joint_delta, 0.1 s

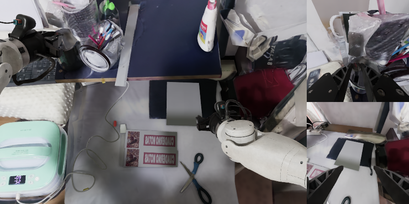R joints 35 -40 -59 -112 124 6 -28, 509 -199 162, 65 16 -74, 24 -97 1, 82. L joints 116 42 -116 -85 -123 28 -8, 607 281 458, 79 -30 -53, -35 -94 1, 21. Camera 102 -8 1051, 46 1 -89, 3 -100 0

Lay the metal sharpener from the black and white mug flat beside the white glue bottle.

R500500500500500500500501 L500498500496503494503479
